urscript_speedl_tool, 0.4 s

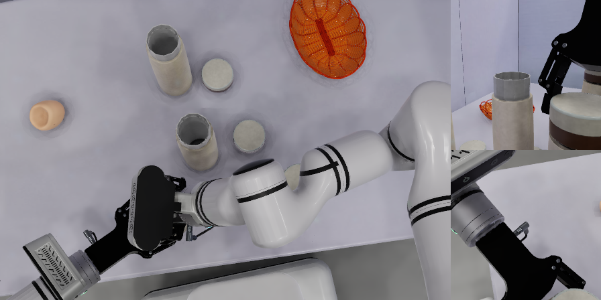R -97 995 66, -43 90 2, 5 0 100, 63. L -97 1047 66, 77 26 58, 61 -2 -80, 61. Camera 1214, 0 99 16, 100 0 0

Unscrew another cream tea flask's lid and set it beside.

speedl(in_tool([0.000, 0.002, 0.001, 0.01, 0.00, -0.02]), a=5) # right
rq_move(26) # right
speedl(in_tool([-0.001, 0.000, 0.002, 0.00, 0.00, -0.01]), a=5) # left
rq_move(173) # left
